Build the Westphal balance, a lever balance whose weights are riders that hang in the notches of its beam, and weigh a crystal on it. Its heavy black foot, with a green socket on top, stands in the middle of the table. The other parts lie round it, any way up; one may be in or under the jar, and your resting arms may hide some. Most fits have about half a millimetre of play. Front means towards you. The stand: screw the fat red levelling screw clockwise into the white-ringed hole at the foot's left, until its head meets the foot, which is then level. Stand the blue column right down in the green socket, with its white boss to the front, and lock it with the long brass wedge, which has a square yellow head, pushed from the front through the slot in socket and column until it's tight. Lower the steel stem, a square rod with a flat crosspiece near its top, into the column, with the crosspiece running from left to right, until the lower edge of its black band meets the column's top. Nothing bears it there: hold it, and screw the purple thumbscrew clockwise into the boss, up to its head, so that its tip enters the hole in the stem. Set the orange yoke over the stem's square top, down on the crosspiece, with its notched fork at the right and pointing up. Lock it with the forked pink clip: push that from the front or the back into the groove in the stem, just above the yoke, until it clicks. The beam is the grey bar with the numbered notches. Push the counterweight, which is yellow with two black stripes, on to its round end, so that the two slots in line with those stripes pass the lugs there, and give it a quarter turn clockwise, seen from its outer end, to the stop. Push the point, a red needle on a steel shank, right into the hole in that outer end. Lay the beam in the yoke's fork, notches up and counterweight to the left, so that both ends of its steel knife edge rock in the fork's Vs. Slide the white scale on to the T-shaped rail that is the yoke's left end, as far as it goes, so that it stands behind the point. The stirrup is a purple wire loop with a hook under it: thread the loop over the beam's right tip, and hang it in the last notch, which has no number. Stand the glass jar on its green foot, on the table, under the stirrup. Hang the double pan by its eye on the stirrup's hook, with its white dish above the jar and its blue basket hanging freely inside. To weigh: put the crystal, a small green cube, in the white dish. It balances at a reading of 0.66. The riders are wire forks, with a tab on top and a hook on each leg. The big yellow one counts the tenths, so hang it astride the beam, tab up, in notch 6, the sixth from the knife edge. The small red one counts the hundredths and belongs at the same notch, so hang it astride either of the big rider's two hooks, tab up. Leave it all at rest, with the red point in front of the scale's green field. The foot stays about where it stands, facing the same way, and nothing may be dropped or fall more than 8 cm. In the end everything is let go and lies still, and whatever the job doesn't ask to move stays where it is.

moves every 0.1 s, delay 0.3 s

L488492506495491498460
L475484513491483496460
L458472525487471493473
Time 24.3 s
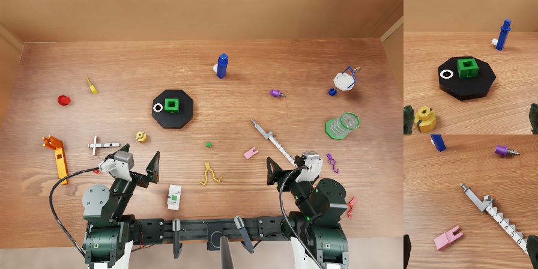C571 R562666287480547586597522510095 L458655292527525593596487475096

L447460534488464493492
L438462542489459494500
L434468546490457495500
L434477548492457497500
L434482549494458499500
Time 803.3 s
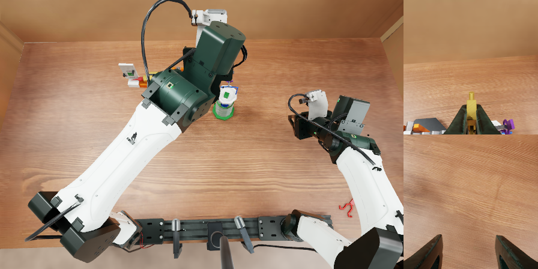C571 R576665322481575563596502527043 L507607341509551586600497492007

R504495507 L494516503498496505494
R504495507 L494516503498496505494
R504495507 L494516503498496505494
R504495507 L494516503498496505494
R503496505 L495514503498496505494
R502497503 L496511503499497504494
L498507502499498502494
L498504500
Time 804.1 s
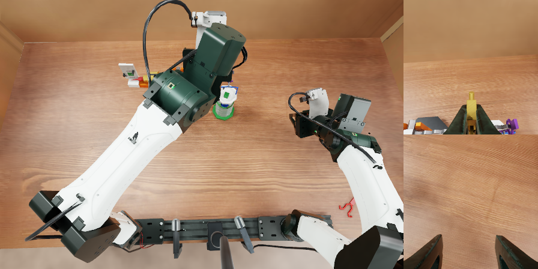C571 R577664323482575564596500527043 L506608341506551586600498494007

L499503500
L499503500
L499503500
L499503500
L499503500
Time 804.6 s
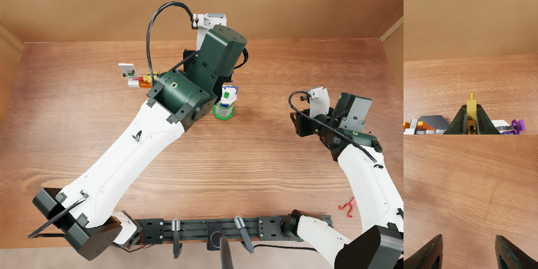C571 R577663323483575564596500526043 L505610341504552585600500496007

L499503500
L500503500
L500503500
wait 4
L502506500
L503510501
L504513501500499500494
L505511502
L503510502
L502509502
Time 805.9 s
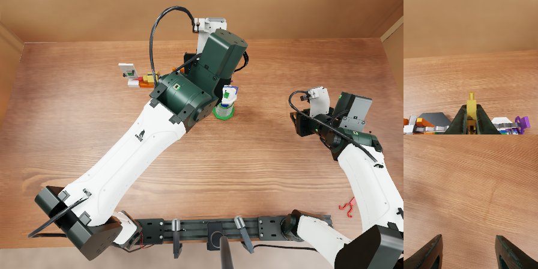C571 R578663323483575564596499526043 L505613341502553585600501496007

L500508501
L500506501
L500503500
L500500500
L500500500503500498494
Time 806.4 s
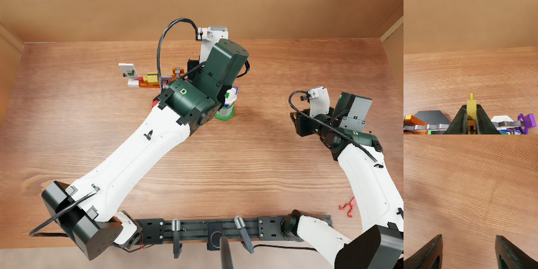C571 R578663323483575564596499526043 L506619342501554584600502497007

L500499500503500498494
L499496499
L499490499
L500488499503500498494
L500487499503500498494
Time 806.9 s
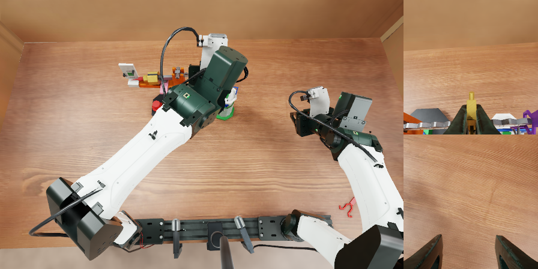C571 R578663323483575564596499526043 L506624342501554584600503497007

L500487499503500498494
L499487499503500498494
L499487500503500498494
L499487499503500498494
L499487499503500498494
L500487500503500498494
L500487500503500498494
L500487499503500498494
L500487499503500498494
L500488500503500498494
L499487500503500498494
L500488500503500498494
L500488500503500498494
L500488500503500498494
L500488500502500498494
L500488500502500497494
L500488500503500497494
L500488500502500498494
L500488500502500498494
L500488500502500498494
L500488500502500498494
L500488500502500498494
L500488500502500498494
L500488500502500498494
L500488500503500498494
L500488500503500498494
L500491500502500498494
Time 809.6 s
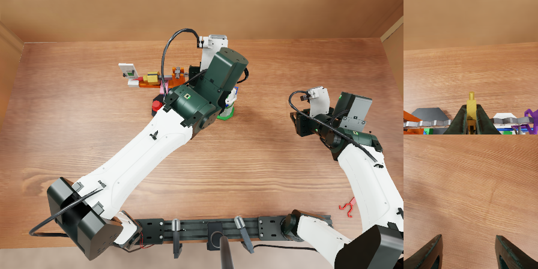C571 R578663323483575564596499526043 L506625342500554584600503498007

L500494500501500499494
L500495500
L500495500
L500495500
L500495500
L500495500
L500495500
L500495500
L500495500
L500495500
L500495500
L500495500
L500495500
L500495500
L500496500
L500497500
L500498500
L500498500
L500498500
L500498500
L500498500
L500498500
L500498500
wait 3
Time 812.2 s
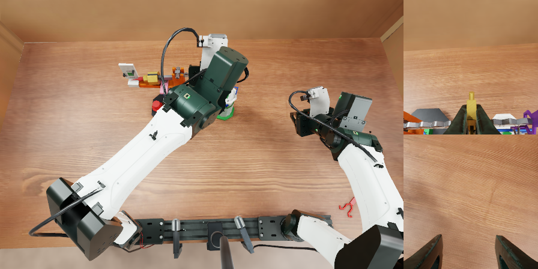C571 R578663323483575564596499526043 L506624342500554584600503498007

L500498500
L500497500
L500496500501500499494
L500497499
hold
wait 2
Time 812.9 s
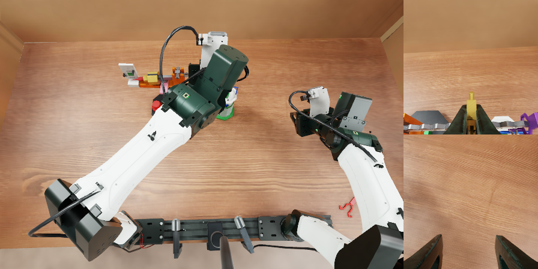C571 R578663323483575564596499526043 L506622342501553585600501498007

hold
L500503499
L500505499
L500505499
L500506499
L499506499
L499507499
L499507499
L499507499
L499507499
L499508499
L499508499
L499508499
L499508499
L499508499
L499508499
L499508499
L499507499
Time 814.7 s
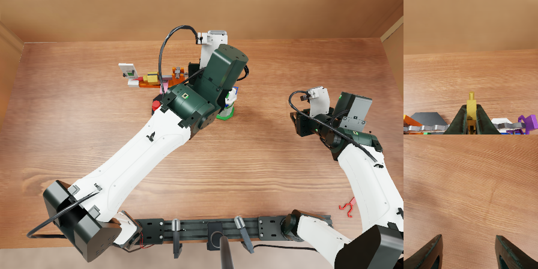C571 R578663323483575564596499526043 L507621342502552586600500498007

L499507499
L499507499
L499507499
L499507499
L499505500
L500502500
hold
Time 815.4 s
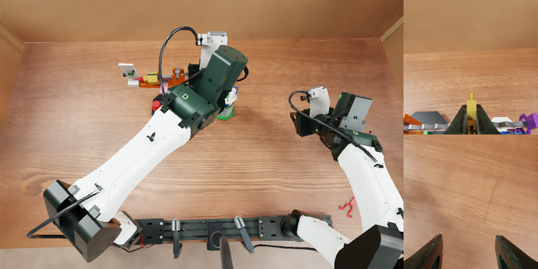C571 R578663323483575564596499526043 L506622342501552585600501498007

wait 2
L500505500
L500508500
L500512500
L499512500
L499511499
L499510499
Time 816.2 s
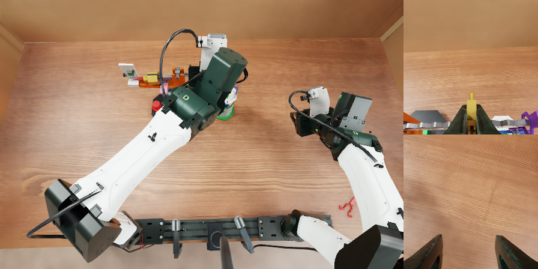C571 R578663323483575564596499526043 L506624342501552585600501498007

L499507499
L499506499
L500506499
L500506499
L500504500
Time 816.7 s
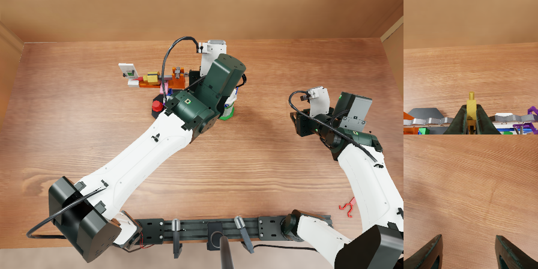C571 R578663323483575564596499526043 L506628342501553585600501498007

L500502500
L500502499
hold
L500502499
L500502499
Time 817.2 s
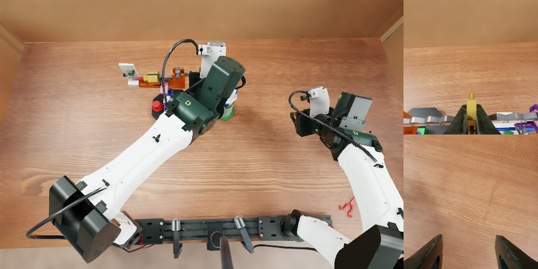C571 R578663323483575564596499526043 L506629342501553585600501498007

L500502500
L500502500
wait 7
L500501500500501500522
L500501500500501500522
L500501500500501500516
hold
hold
hold
hold
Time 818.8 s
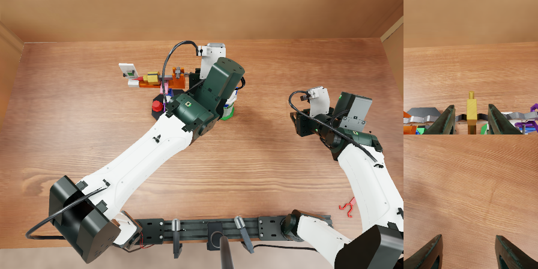C571 R578663323483575564596499526043 L506630342501552585600501498027

hold
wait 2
L499497494
L499493488
L499491485
L500492485
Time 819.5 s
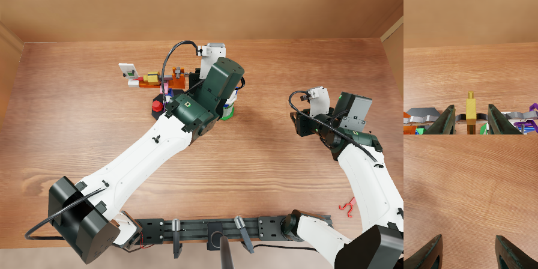C571 R578663323483575564596499526043 L506629341502552585600500498027

L499496487
L498500492
L498499490499497501500
L498496486499497501500
L498495489
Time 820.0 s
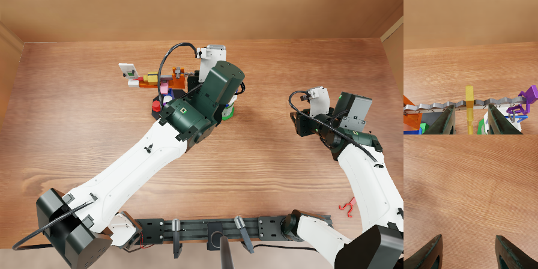C571 R578663323483575564596499526043 L507625337504552586600500495027

L498494494
L497498498501497500500
L498500499
L498501499
L499501499
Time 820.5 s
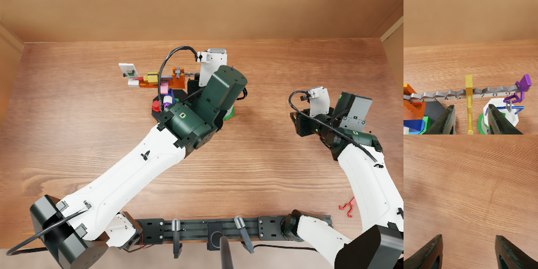C571 R578663323483575564596499526043 L507624333504552585600501496027

L499501499
L499501499
L499501499
L499501499
L499501499
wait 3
